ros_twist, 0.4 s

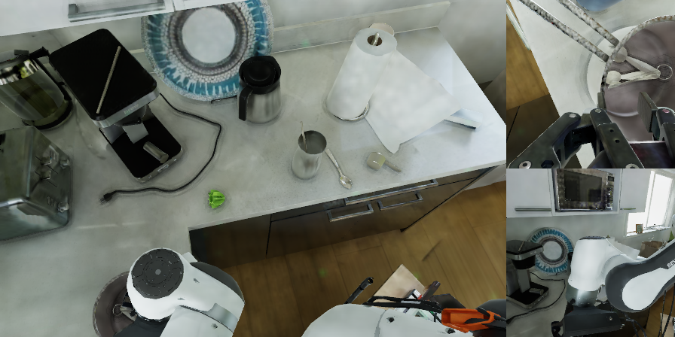R 484 343 143, 11 25 -96, 70 66 26, 37. Camera 305 210 930, 35 -29 -89, -65 -76 -1

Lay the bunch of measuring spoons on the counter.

twist: {linear: {x: 0.023, y: 0.024, z: 0.000}, angular: {x: -0.11, y: -0.17, z: 0.66}}
gripper: {position: 0.037}
